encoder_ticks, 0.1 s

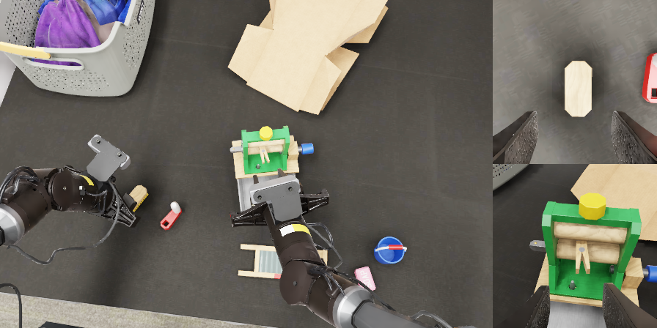R joints 56 102 -45 60 -35 -38, 339 -21 134, 82 31 -48, 35 -94 -1, 37. L joints -3 89 -41 -14 32 35, 291 253 77, 26 -15 -96, -48 -88 1, 52. Camera 85 -12 854, 36 4 -93, 12 -99 0
2690,3213,1542,2733,1655,1617,37,2014,3062,1581,1884,2409,2450,52

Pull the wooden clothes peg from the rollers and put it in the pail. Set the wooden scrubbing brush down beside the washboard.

2693,3228,1525,2748,1637,1602,36,2009,3065,1576,1881,2407,2449,52
